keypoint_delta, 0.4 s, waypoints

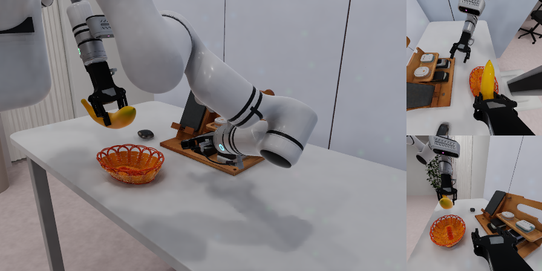R -9 281 715, -38 36 85, 89 -11 44, 62. L -211 241 755, 31 91 -29, -69 0 -73, 37. Camera 371, 0 35 94, 100 0 0

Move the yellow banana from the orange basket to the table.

L435467569503500507483501477
